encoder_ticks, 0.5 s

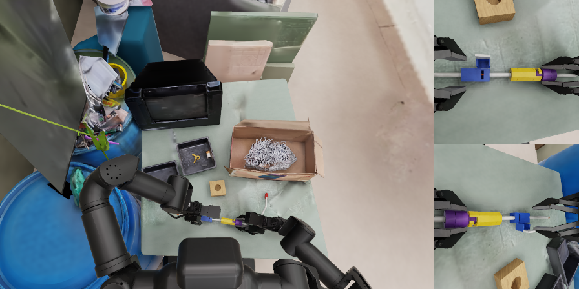R joints 19 -55 23 -125 -5 21 42, 235 -131 20, 9 70 -71, 99 -14 0, 26. L joints 76 156 43 -125 80 35 8, 258 45 50, -2 -26 -97, -99 12 -1, 41. Camera 76 -7 1314, 38 -1 -92, 2 -100 2
2266,1425,2310,624,1994,2288,2524,26,2908,3824,2538,623,2954,2446,2138,41

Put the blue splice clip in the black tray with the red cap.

2266,1425,2310,624,1994,2288,2524,0,2945,3846,2532,656,2938,2434,2136,43
